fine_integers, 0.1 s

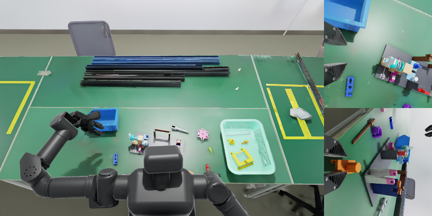R 152 -220 34, 65 71 -26, 74 -67 3, 29. L 392 394 235, 12 -41 -91, -97 -22 -2, 35. Camera -161 -12 1384, 54 1 -84, 1 -100 -1
15247,-21971,3384,-19796,-9129,-15373,2922,39185,39448,23550,22195,-17779,5149,3529

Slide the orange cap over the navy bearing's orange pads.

15999,-21589,7323,-19912,-9118,-15424,0,39066,37557,23660,21389,-19460,5549,3640
